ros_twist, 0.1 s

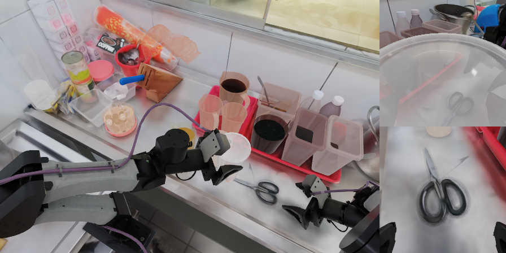R 322 -212 72, 17 82 -55, 98 -22 -1, 89. L 275 0 226, 66 -72 -19, -74 -68 0, 79. Camera -60 -49 767, 54 29 -79, 48 -88 0

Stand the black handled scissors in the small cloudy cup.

right_twist: {linear: {x: 0.000, y: 0.000, z: 0.000}, angular: {x: 0.00, y: 0.00, z: 0.00}}
right_gripper: {position: 0.090}
left_twist: {linear: {x: -0.001, y: 0.024, z: 0.089}, angular: {x: 0.02, y: 0.03, z: 0.00}}
left_gripper: {position: 0.077}
